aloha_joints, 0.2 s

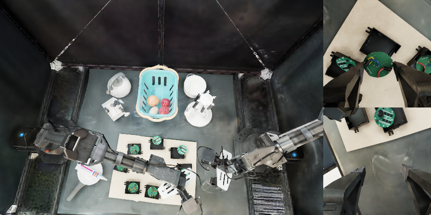R joints 28 -26 54 -1 37 50, -128 -227 113, -20 37 -91, 90 -29 -32, 53. L joints -15 47 -39 -6 75 42, -170 -94 76, -14 -12 -98, -56 83 -2, 43. Camera -149 -20 959, 34 1 -94, 4 -100 1
[-0.261, 0.815, -0.689, -0.101, 1.314, 0.737, 0.68, 0.491, -0.462, 0.950, -0.025, 0.652, 0.873, 0.85]

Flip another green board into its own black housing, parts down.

[-0.280, 0.904, -0.871, -0.087, 1.447, 0.695, 0.50, 0.491, -0.462, 0.949, -0.026, 0.652, 0.873, 0.85]
